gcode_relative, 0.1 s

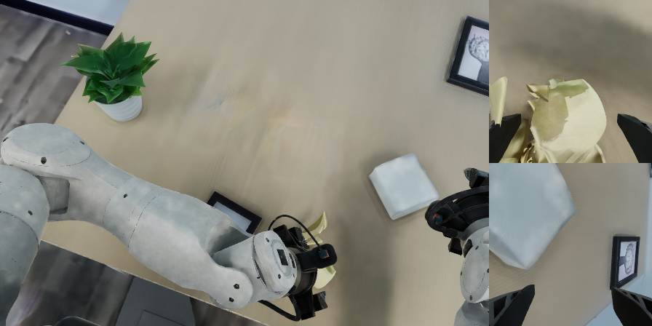R 468 -320 119, 75 5 -66, 66 0 75, 62. L 258 -110 53, 28 -41 -87, -82 -57 0, 79. Camera 106 -37 797, 38 13 -91, 33 -94 0

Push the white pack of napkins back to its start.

T1 G91 G1 X0.0 Y0.0 Z0.0 A0.0 B0.0 C0.0 S61.9
T2 G91 G1 X-1.3 Y2.6 Z6.1 A0.0 B0.0 C0.0 S79.4
